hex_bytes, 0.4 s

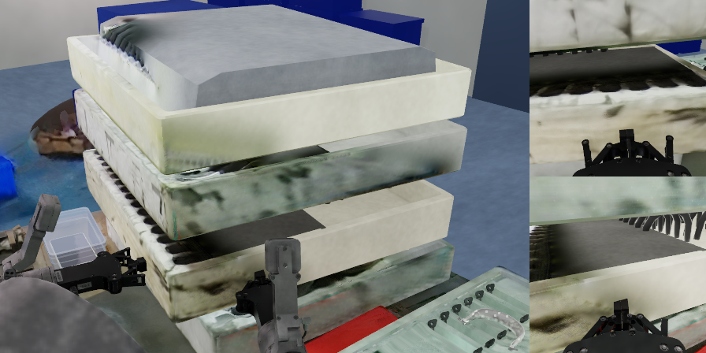R -4 521 766, -19 0 98, 98 0 19, 0. L -191 524 807, 89 2 45, 45 0 -89, 0. Camera 703, 0 42 91, 100 -1 0

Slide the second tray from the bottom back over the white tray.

80982E8168107FC7FDFFF8047F782F800800800FFF
